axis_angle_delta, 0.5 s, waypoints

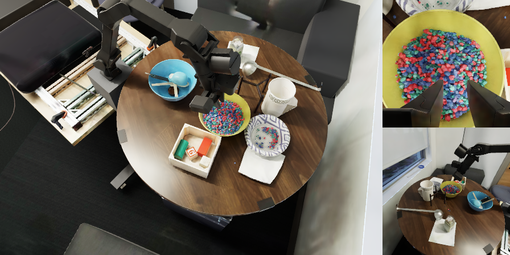R 456 108 140, 39 9 -91, 23 -97 0, 20. Camera 702 -289 872, -31 33 -89, 74 68 0

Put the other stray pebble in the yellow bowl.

done
